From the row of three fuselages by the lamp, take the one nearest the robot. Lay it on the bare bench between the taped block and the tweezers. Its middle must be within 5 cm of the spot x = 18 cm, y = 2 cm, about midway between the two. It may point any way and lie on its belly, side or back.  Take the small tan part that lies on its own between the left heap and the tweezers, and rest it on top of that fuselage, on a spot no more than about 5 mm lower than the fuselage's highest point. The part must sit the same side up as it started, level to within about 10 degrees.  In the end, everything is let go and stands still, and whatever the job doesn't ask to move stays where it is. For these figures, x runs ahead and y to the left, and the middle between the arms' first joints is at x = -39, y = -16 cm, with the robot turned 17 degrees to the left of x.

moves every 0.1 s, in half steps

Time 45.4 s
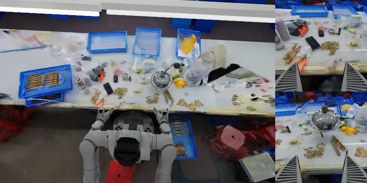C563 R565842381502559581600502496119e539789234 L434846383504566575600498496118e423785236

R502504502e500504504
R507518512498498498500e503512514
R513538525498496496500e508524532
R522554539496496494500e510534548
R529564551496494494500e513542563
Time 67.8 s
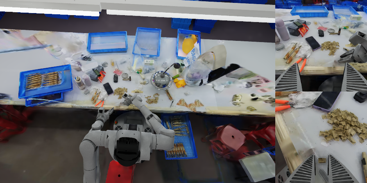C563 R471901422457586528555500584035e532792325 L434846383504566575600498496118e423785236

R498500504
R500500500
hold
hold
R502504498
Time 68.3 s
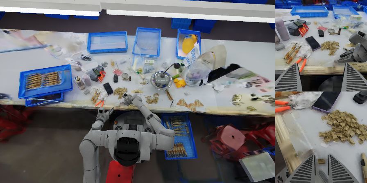C563 R470901423457586528555500584035e532792325 L434846383504566575600498496118e423785236

R502504498
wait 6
R498500500
R496498500
R498498500
hold
hold
hold
R500498502
R500496502
hold
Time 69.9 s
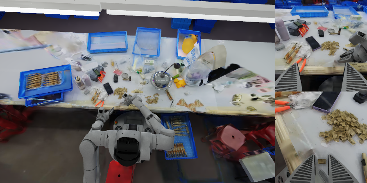C563 R470901422457586528555500584035e532792325 L434846383504566575600498496118e423785236

hold
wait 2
R500500502500500500495
R500500500500500500495
R498498500500500500495
R498498502500500500495
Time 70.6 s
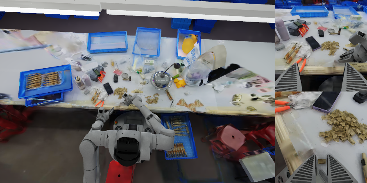C563 R470901422457586528555501584028e532792325 L434846383504566575600498496118e423785236

R500500502500500500495
R500498502500500500495
R498498502500500500495
R498498502500500500495
R498498504500500500495
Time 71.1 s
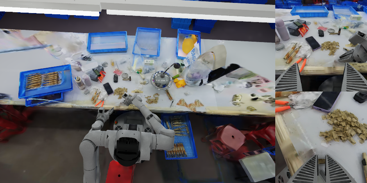C563 R470901422457586528555501583019e531792325 L434846383504566575600498496118e423785236

R500498504500500500495
R500496504500498500495
R498496502502498500495
R500498504502500500495
R500500500500500500495
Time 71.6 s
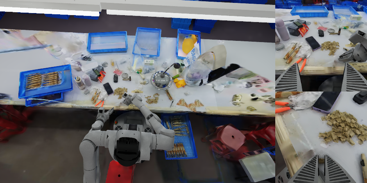C563 R470901423457586528555501584015e532792326 L434846383504566575600498496118e423785236

R500502498500500500508
hold
hold
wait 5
R500496500
R500492500
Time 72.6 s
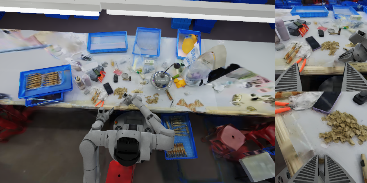C563 R470900423456585528555500584015e533792325 L434846383504566575600498496118e423785236

R514480503
R528468507
R555460519500502498500
R575458526
R586456530500504498500
